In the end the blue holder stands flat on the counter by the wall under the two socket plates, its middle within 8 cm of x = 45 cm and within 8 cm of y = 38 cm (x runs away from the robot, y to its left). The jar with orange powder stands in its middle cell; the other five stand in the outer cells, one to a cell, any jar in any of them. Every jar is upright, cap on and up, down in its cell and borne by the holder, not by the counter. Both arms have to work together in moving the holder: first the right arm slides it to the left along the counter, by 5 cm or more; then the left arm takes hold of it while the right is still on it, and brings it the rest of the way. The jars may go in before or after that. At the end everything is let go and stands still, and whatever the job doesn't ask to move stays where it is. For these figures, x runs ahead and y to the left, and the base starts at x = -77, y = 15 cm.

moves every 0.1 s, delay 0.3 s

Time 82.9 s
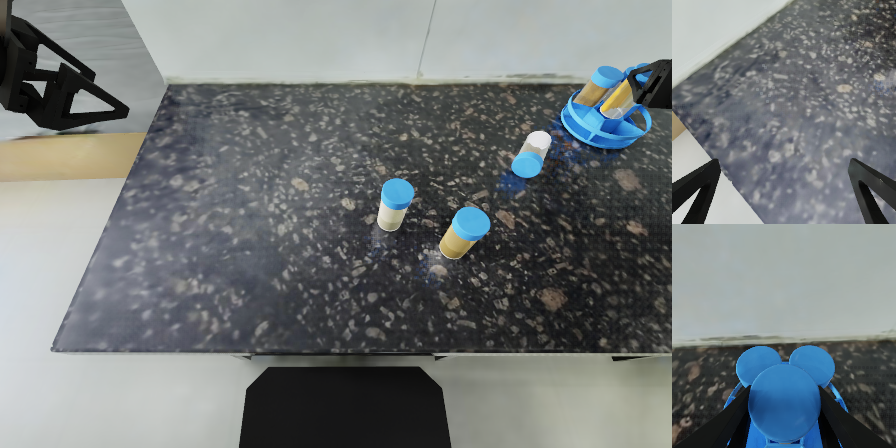C560 R641586380505539592600500495047e638539264 L426565337547575547571499429099e378557246

R507500499
R505502499
R505501499
R503502500
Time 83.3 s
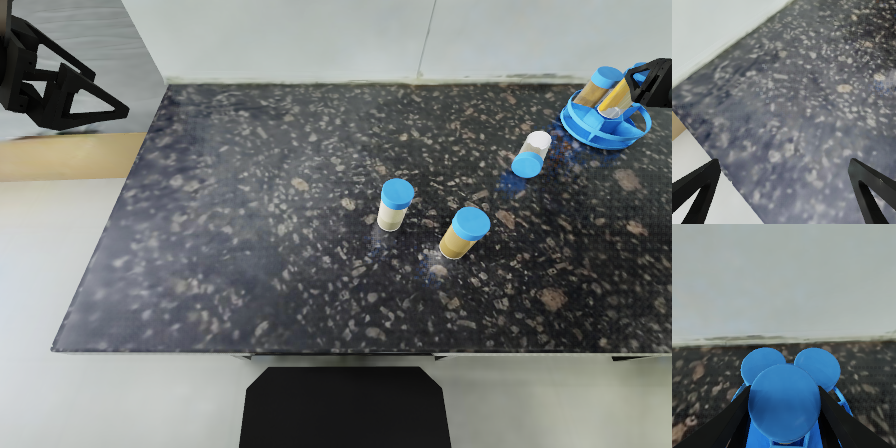C560 R641585380504539592600501495047e638539264 L426565337547575547571499429099e378557246

R501502500
hold
hold
hold
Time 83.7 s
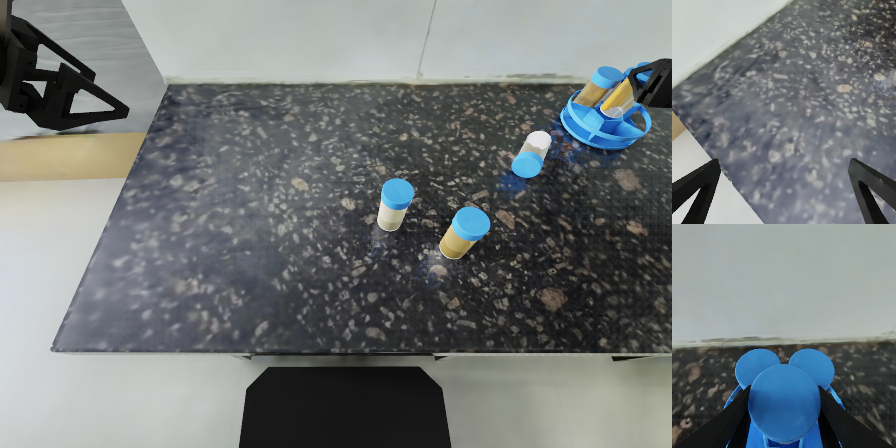C560 R642585380505538592600500495047e638539264 L426565337547575547571499429099e378557246

R500496500
R500493500
R499487499
R500482498
R499489498
R505496498
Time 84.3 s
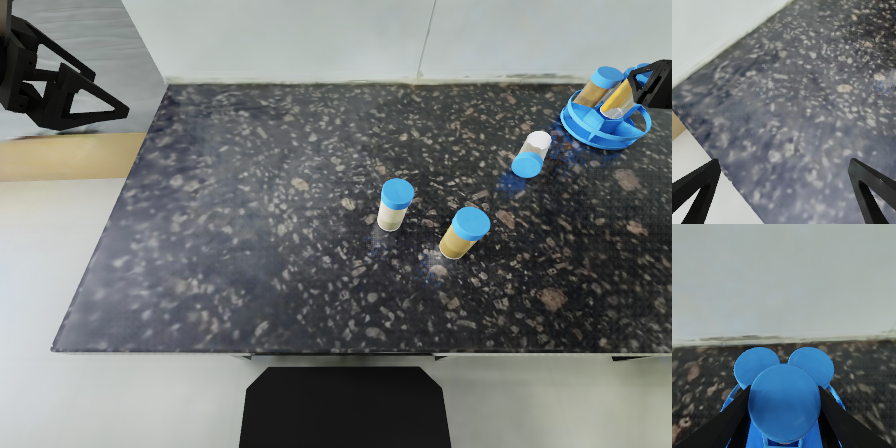C560 R642586380505540592600500494047e638539264 L426565337547575547571499429099e378557246

R509500498
R507501498
R507501498
R505502498
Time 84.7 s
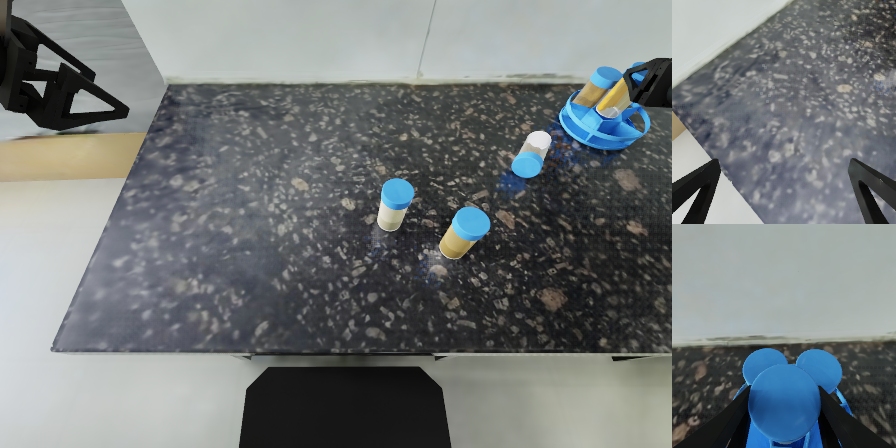C560 R639585380504539592600501496047e638539263 L426565337547575547571499429099e378557246

R504500499
R503499499
R502499499
R502499499
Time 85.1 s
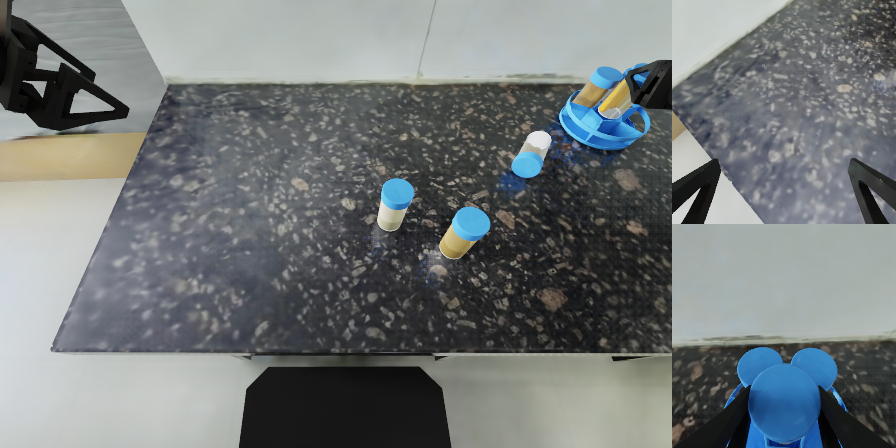C560 R641585380505539592600500495047e638539263 L426565337547575547571499429099e378557246

R502499499
R502499499
R502498500
R502499500
R502499500
R502499500
R502498500
R502499500
R502498500
R501495500
R501491500
R499485499
R499482499
R500489498
R503496499
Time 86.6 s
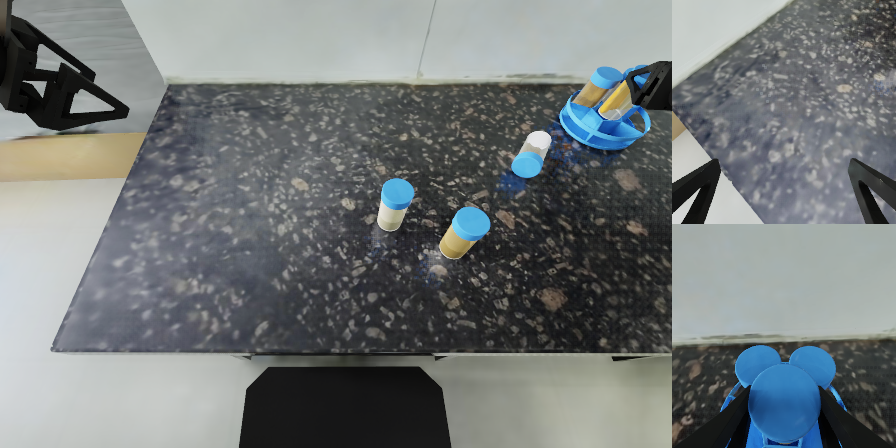C560 R641586379505540592600500494047e638539263 L426565337547575547571499429099e378557246

R504500499
R504502500
R503501500
R503502499
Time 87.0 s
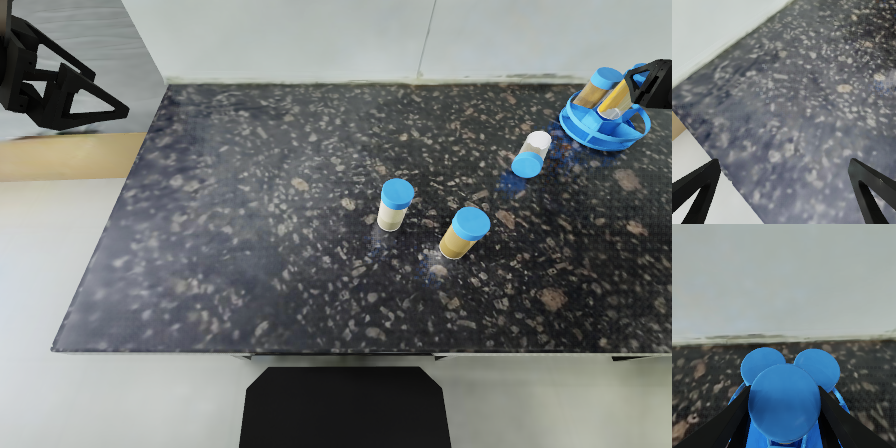C560 R640585379504539592600500495047e638538263 L426565337547575547571499429099e378557246

hold
hold
hold
hold
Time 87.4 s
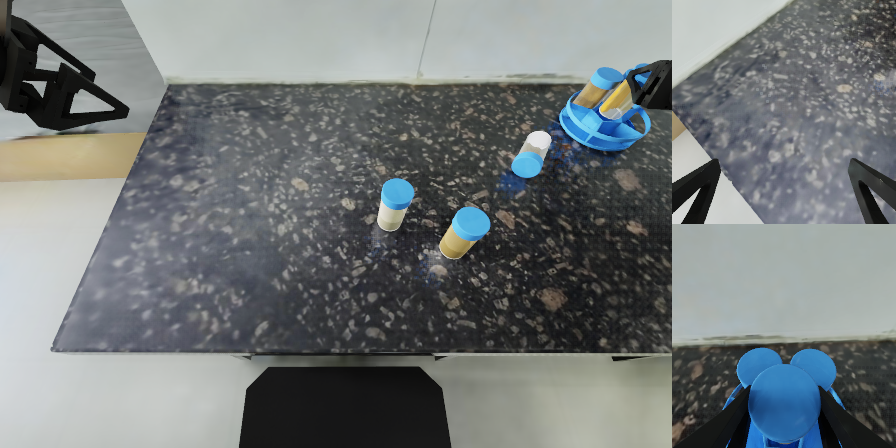C560 R641585379505539592600500495047e638539263 L426565337547575547571499429099e378557246

R499500499
R498501498
R497501498
R498500499
R498499500
R498500500
R498501500
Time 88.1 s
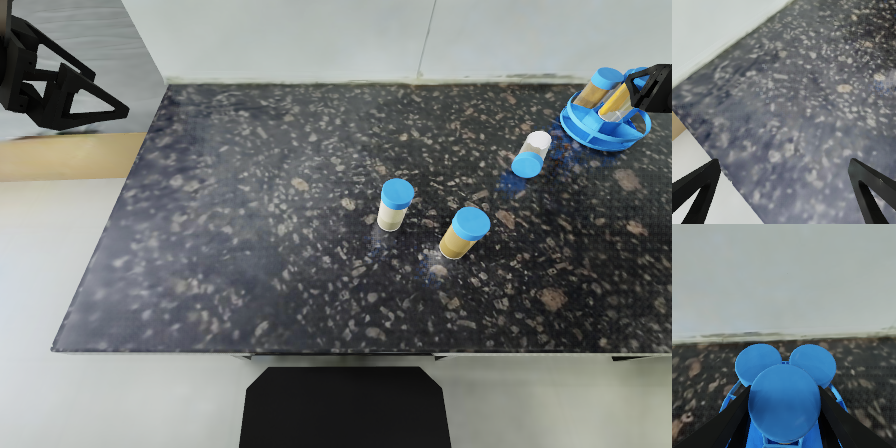C560 R641586379506539592600500494047e638539263 L426565337547575547571499429099e378557246

R498502500
R498505500
R497508500
R497512501
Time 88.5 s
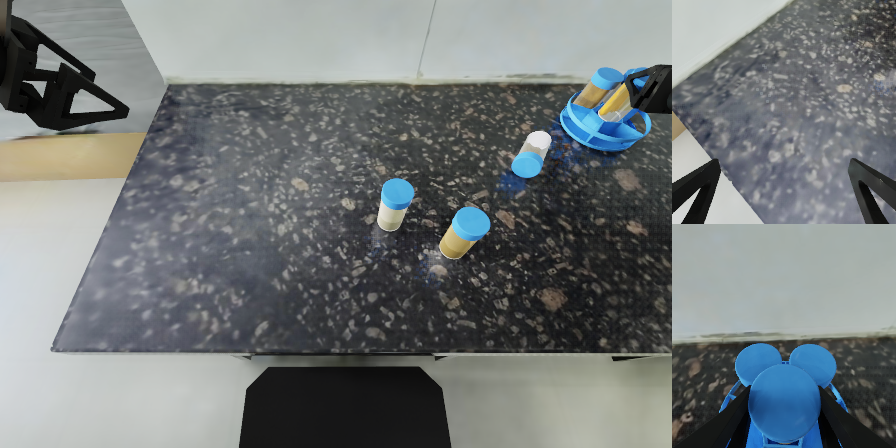C560 R641587379506539592600500494047e638539263 L426565337547575547571499429099e378557246

R497515502
R499516501
R499515501
R499512500
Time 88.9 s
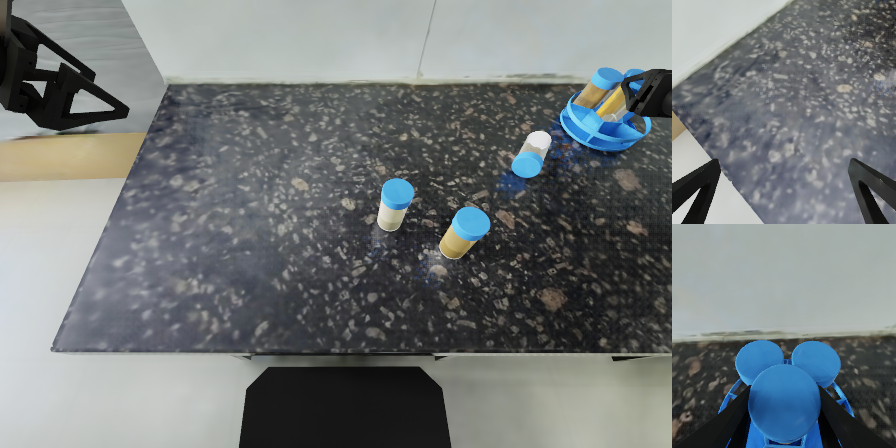C560 R640589379505538592600501494047e637540263 L426565337547575547571499429099e378557246

R499508500
R498505500
R498503501
R497503501
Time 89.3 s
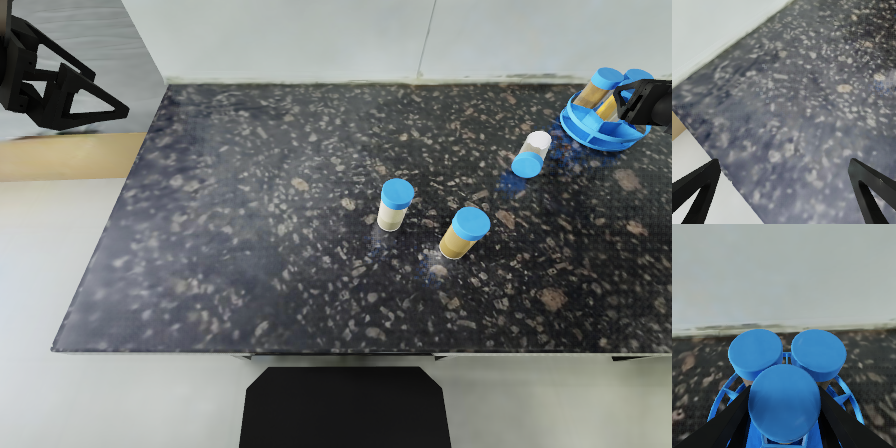C560 R641593379505538592600501494047e636542264 L426565337547575547571499429099e378557246

R497502501
R497502501
R497502501
R497503501
R497502501
R497502501
R497502501
R497502501
R497502501
R497502500
R498502500
R497502500
R498502500
